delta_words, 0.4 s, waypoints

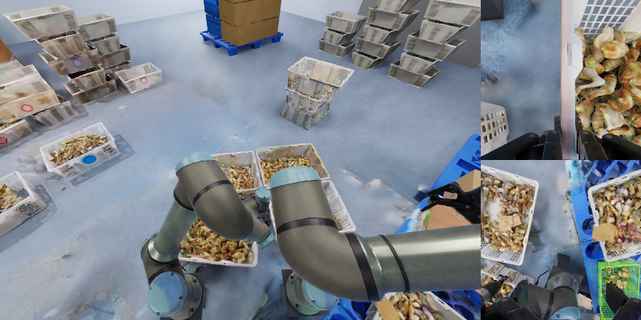R 530 493 169, -19 98 -7, 37 1 -93, 88. L 88 1066 348, -4 98 -20, -99 -2 11, 15. Camera 1238, -1 78 63, 100 1 0

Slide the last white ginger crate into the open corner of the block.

R right 0 tipaway 0 close 1 L right 12 up 3 away 6 ccw 1 tipright 1 close 15
